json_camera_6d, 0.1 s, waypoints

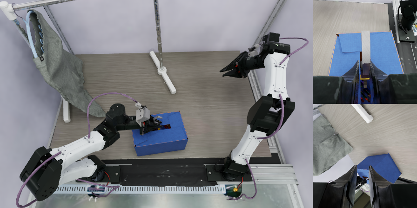R 315 -146 883, -57 2 82, 55 76 36, 20. L 14 88 837, 99 -6 15, 13 85 -50, 14. Camera 950, -2 -51 -86
{"right": {"position": [0.315, -0.146, 0.883], "rotation": [0.616, -0.651, 0.443, 0.546, 0.759, 0.356], "gripper": 0.020}, "left": {"position": [0.014, 0.088, 0.837], "rotation": [0.098, -0.517, -0.850, 0.126, 0.854, -0.505], "gripper": 0.014}}

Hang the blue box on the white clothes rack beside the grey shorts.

{"right": {"position": [0.313, -0.147, 0.885], "rotation": [0.626, -0.626, 0.465, 0.515, 0.780, 0.356], "gripper": 0.020}, "left": {"position": [0.013, 0.089, 0.834], "rotation": [0.097, -0.515, -0.851, 0.114, 0.856, -0.505], "gripper": 0.000}}
